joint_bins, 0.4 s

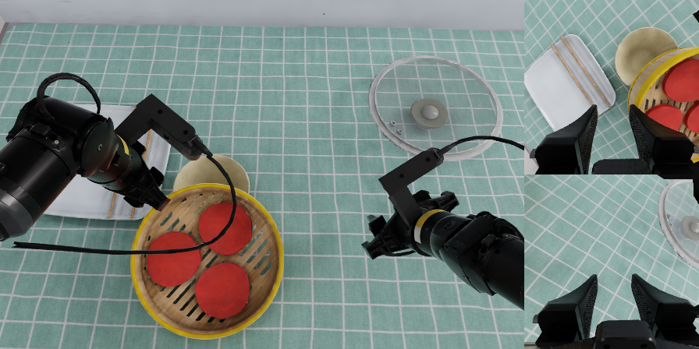R joints 23 94 -45 -19 11 7, 355 -161 78, 58 15 -80, 50 -84 21, 46. L joints -19 94 -76 6 59 18, 367 211 156, 32 -1 -95, -59 -79 -19, 42. Camera 86 29 683, 48 1 -88, 2 -100 0

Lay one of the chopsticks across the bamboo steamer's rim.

128 128 128 128 128 128 117 144 162 100 123 127 91 83
